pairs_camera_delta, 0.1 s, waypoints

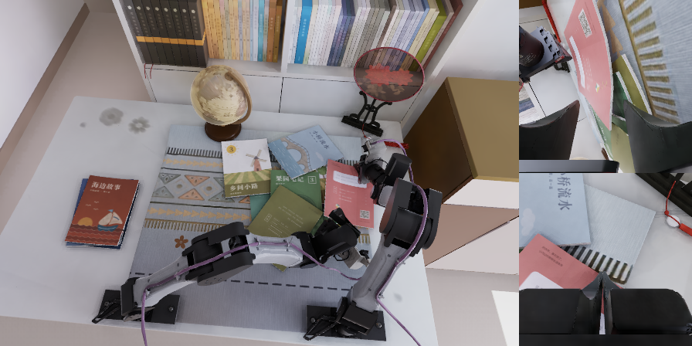R 337 -27 1112, -31 -55 78, 94 -31 15, 0. L 237 140 993, 58 -26 77, -38 75 54, 56. Camera 966, 2 -50 -87

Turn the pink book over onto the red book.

R: position x=-4 y=+24 z=+18 rotation rx=-3.9 ry=-0.4 rz=+0.9 | L: position x=-3 y=+2 z=+6 rotation rx=-0.4 ry=-1.1 rz=+0.3 grip=+1
